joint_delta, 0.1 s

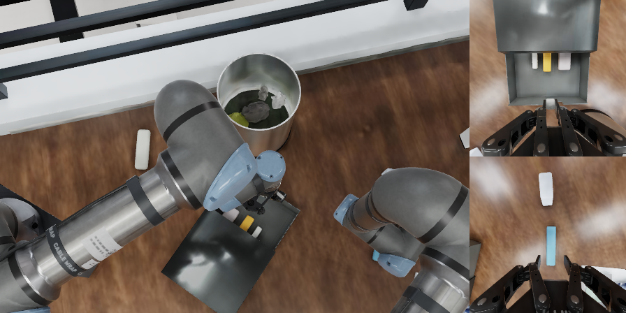R joints -99 -174 -94 -3 90 -24, 512 -496 115, 0 0 -100, 25 -97 0, 56. L joints -118 -175 -89 -6 90 -204, 434 -108 112, 0 0 -100, 9 100 0, 21. Camera 121 -185 1597, 24 13 -96, 49 -87 0

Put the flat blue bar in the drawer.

R500500500500500500499 L485505507490501485479
